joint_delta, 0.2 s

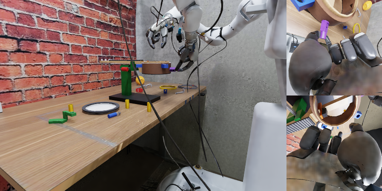R joints -5 -50 -46 -124 0 -8 56, 429 40 306, -23 15 -96, -77 -63 8, 32, tips -66 -142 229, -62 -182 228, -30 -140 134, -6 -137 139, 10 -146 127. L joints -64 54 140 -151 70 -8 -17, 326 17 189, 72 10 -69, -4 -98 -18, 15, tips -56 158 215, -55 182 216, -28 153 120, -7 157 116, 12 161 110. Camera 28 820 242, 52 -83 -22, -85 -53 0

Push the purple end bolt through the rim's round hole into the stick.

R500500500500500500500502t500500500i500501500m500500500 L511533520512545502555485t500500500i500500500m500500500r500500500
